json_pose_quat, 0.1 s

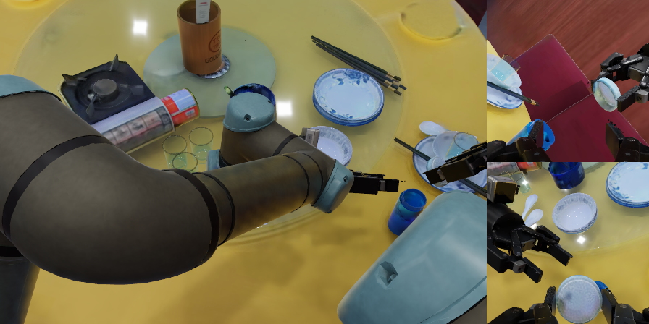R 473 -353 217, 23 49 -84, 60 -75 -27, 50. L 485 -275 161, -1 -99 -11, -66 -8 75, 68. Camera -5 1 881, 60 -2 -80, -1 -100 2
{"right": {"position": [0.473, -0.353, 0.217], "rotation": [0.206, -0.916, -0.286, -0.191], "gripper": 0.050}, "left": {"position": [0.485, -0.275, 0.161], "rotation": [0.626, 0.696, -0.265, 0.234], "gripper": 0.068}}

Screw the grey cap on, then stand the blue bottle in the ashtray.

{"right": {"position": [0.467, -0.354, 0.207], "rotation": [0.162, -0.938, -0.266, -0.154], "gripper": 0.010}, "left": {"position": [0.479, -0.275, 0.150], "rotation": [0.581, 0.692, -0.302, 0.304]}}
